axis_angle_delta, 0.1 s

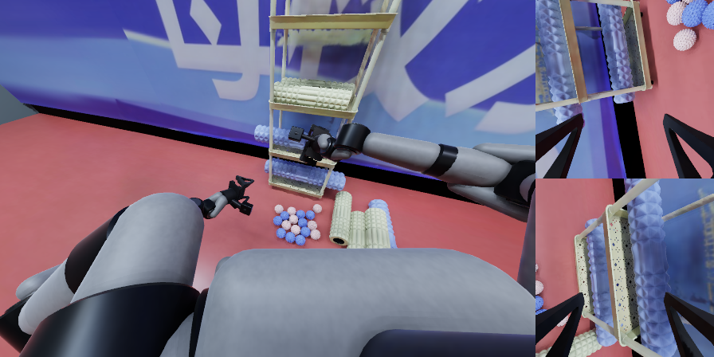R 569 -97 406, 75 21 -63, 66 -34 67, 89. L 489 139 239, 65 -66 -39, -27 27 -92, 90. Base. Camera 62 60 749, 70 0 -72, 0 -100 0

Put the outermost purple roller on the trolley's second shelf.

right position: 0.0 -0.2 0.0; rotation: -0.64 0.16 -0.75 0.2; gripper: 9.0
left position: 0.0 0.0 0.0; rotation: -0.89 -0.19 -0.41 0.1; gripper: 9.0
base: 0.0 0.0 0.0
